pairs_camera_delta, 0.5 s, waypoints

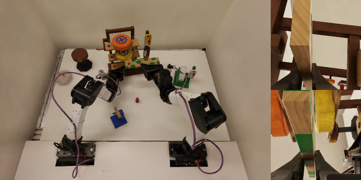R 46 -141 939, -37 -75 55, 3 58 81, 10. L -84 -150 1105, 9 -80 59, -2 -60 -80, 10. Camera 964, 1 -50 -86

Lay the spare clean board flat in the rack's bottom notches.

R: position x=-1 y=+0 z=+0 rotation rx=+0.3 ry=-0.3 rz=+0.0 grip=-10 | L: position x=-8 y=+0 z=+7 rotation rx=-0.7 ry=-1.2 rz=-0.5 grip=-10
